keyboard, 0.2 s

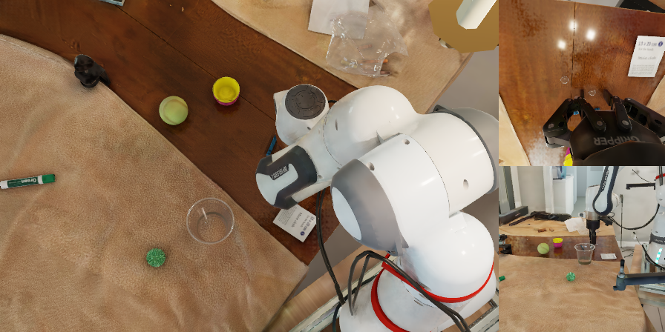R 92 1376 416, 0 100 0, -54 0 -84, 51. Camera 1393, 0 96 28, 100 0 0

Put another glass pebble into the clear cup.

> x1
